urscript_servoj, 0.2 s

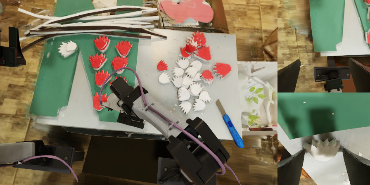R joints 48 101 61 -47 -2 -33, 196 -82 13, 1 6 -100, 99 -16 0, 70. L joints 11 86 110 -88 5 10, 272 324 296, 44 0 -90, 0 -100 0, 87. Camera 51 -84 840, 28 3 -96, 11 -99 0
servoj([0.8380, 1.7600, 1.0578, -0.8148, -0.0360, -0.5699]) # right
rq_move(51) # right
servoj([0.1950, 1.4957, 1.9153, -1.5384, 0.0878, 0.1720]) # left
rq_move(0) # left

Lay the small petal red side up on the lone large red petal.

servoj([0.8386, 1.7559, 1.0537, -0.8105, -0.0424, -0.5694]) # right
rq_move(70) # right
rq_move(17) # left
